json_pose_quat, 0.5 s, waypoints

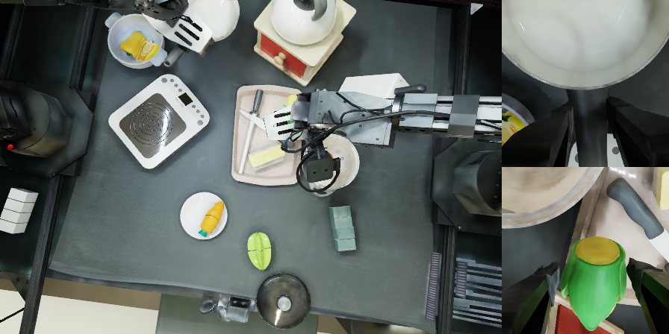R 82 -69 56, 17 2 -99, -33 94 -3, 47. L 206 174 95, 21 -10 -97, -51 -86 -2, 19. Camera -109 7 709, 12 1 -99, 13 -99 0
{"right": {"position": [0.082, -0.069, 0.056], "rotation": [0.085, -0.168, 0.982, -0.003], "gripper": 0.047}, "left": {"position": [0.206, 0.174, 0.095], "rotation": [0.022, 0.958, -0.264, 0.114], "gripper": 0.019}}

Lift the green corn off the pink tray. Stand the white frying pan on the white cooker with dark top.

{"right": {"position": [0.048, -0.094, 0.121], "rotation": [0.127, 0.130, 0.983, -0.022], "gripper": 0.041}, "left": {"position": [0.068, 0.234, 0.107], "rotation": [0.030, 0.944, -0.308, 0.117], "gripper": 0.013}}
